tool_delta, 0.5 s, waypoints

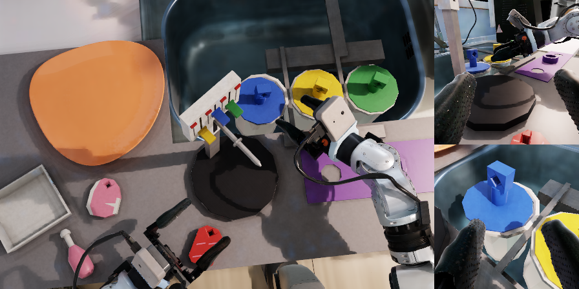R 134 752 257, -66 40 63, 70 2 72, 51. L -22 706 66, 74 -11 67, 67 0 -74, 72. Camera 803, 0 97 26, 100 0 0

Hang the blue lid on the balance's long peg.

R509492519501505499499 L500500500
